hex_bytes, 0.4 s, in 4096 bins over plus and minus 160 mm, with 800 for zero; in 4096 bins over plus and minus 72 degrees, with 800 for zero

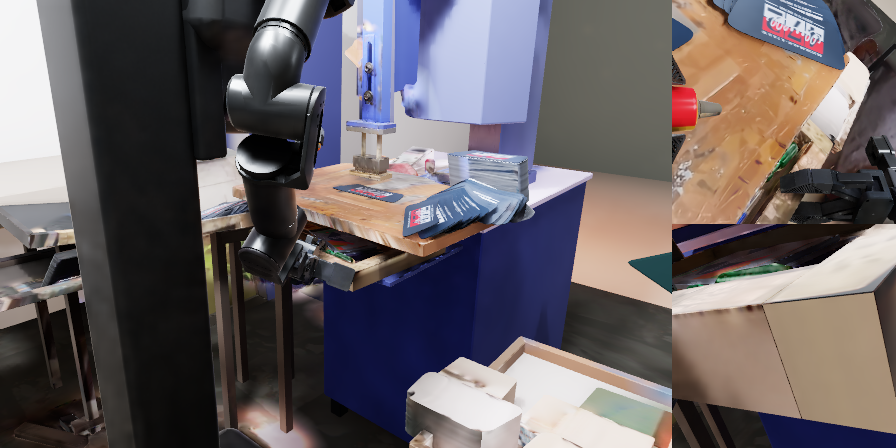R -47 461 1127, 19 40 90, -34 88 -32, 56. L -58 221 1360, 44 65 -62, -86 50 -9, 29. Camera 362, 0 31 95, 100 0 0

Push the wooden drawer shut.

6EE94360A800800800836800800800800800800FFE
